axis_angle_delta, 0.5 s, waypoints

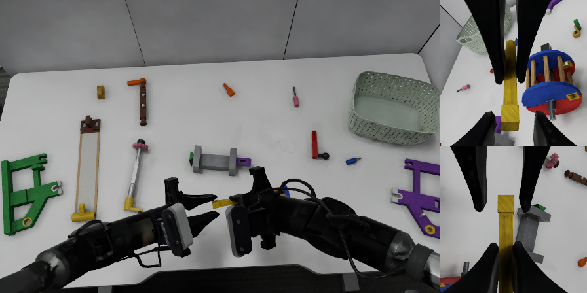R 217 -17 192, 41 55 -73, 82 12 56, 9. L 214 35 181, 38 -83 -40, -83 -11 -55, 26. Camera 14 11 861, 43 0 -90, -4 -100 -2

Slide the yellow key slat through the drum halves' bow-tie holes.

right position: 0.0 -0.1 0.0; rotation: -0.74 0.60 -0.32 0.2; gripper: 0.0
left position: 0.2 -0.1 0.1; rotation: -0.52 -0.82 0.24 0.4; gripper: 0.0
